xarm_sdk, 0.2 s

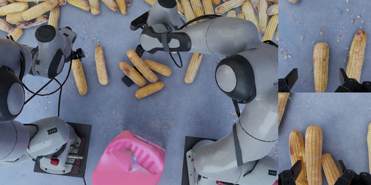R 456 -3 108, -24 17 -95, 71 -64 -30, 76. L 356 333 139, 0 1 -100, 41 -91 -1, 83. Camera 71 -16 1304, 15 2 -99, 11 -99 0
right.set_servo_cartesian([456.1, -2.6, 108.4, -162.8, 1.8, 48.2])
right.set_gripper_position(727)
left.set_servo_cartesian([356.1, 333.1, 139.4, -179.7, -0.2, 24.1])
left.set_gripper_position(799)

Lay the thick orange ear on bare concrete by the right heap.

right.set_servo_cartesian([453.6, 14.7, 101.0, -159.6, 1.4, 46.3])
right.set_gripper_position(731)
left.set_servo_cartesian([356.0, 333.2, 139.4, -179.6, -0.1, 24.1])
left.set_gripper_position(805)
